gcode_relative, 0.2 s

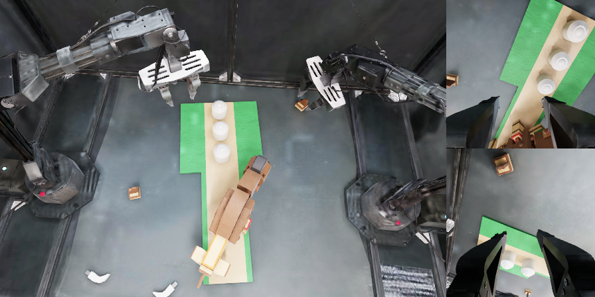R 265 -226 146, 11 18 -98, -87 -47 -18, 39. L 169 113 252, 0 0 -100, 51 -86 0, 46. Camera -260 -17 867, 44 2 -90, 8 -100 1

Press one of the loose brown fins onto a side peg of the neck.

T1 G91 G1 X9.6 Y-6.3 Z-3.7 A1.2 B1.2 C-8.1 S37.5
T2 G91 G1 X0.0 Y0.0 Z0.0 A0.0 B0.0 C0.0 S46.3
